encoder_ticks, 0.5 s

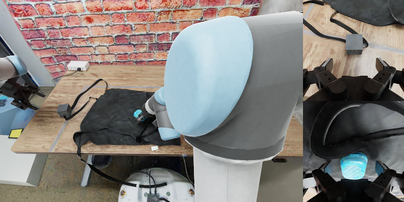R joints -166 -61 125 -179 -73 147, 497 88 26, 32 38 -87, -77 63 0, 85. L joints -145 -55 83 -103 -122 117, 515 614 117, 12 -56 -82, -98 -21 0, 85. Camera 28 20 654, 68 2 -73, 2 -100 -1
161,1356,3475,7,1219,3725,85,397,1419,2993,881,663,3381,85

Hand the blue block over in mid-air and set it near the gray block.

161,1356,3475,6,1219,3725,25,346,1334,3102,826,651,3322,85
